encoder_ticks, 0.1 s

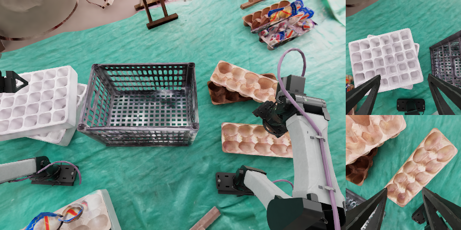R joints -11 67 61 -70 10 39, 217 -474 185, 20 -22 -95, -78 -63 -2, 67. L joints 13 74 91 -78 5 11, 276 449 314, 49 2 -87, 2 -100 -1, 90. Camera -20 -138 788, 38 4 -92, 5 -100 -2
1923,2813,2743,1256,2165,2488,67,2191,2889,3086,1158,2107,2168,90

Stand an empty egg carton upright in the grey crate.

1920,2806,2676,1289,2206,2649,61,2191,2889,3086,1158,2107,2168,90
